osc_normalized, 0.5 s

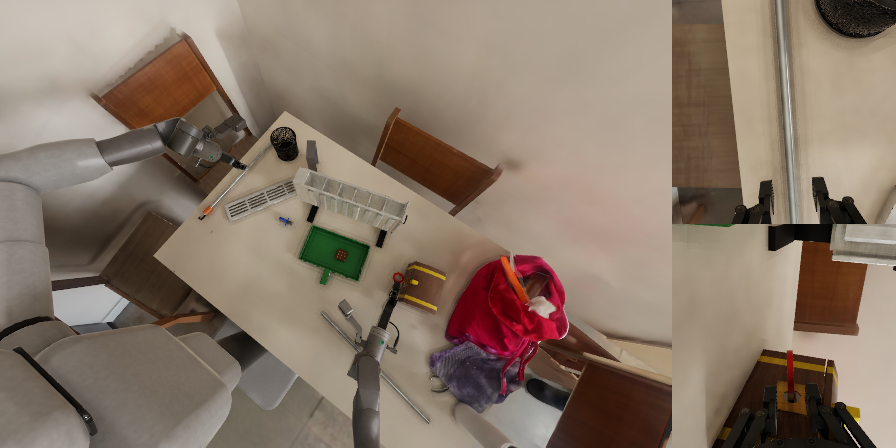R 480 -301 50, 96 15 -24, 22 14 97, 22. L 516 375 62, 31 -1 -95, -1 -100 0, 30. Camera 353 -161 871, 22 16 -96, 58 -81 0

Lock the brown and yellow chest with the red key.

[0.041, 0.007, -0.010, -0.008, -0.008, 0.001, 0.44, 0.000, 0.000, 0.000, 0.000, 0.000, 0.000, 0.17]
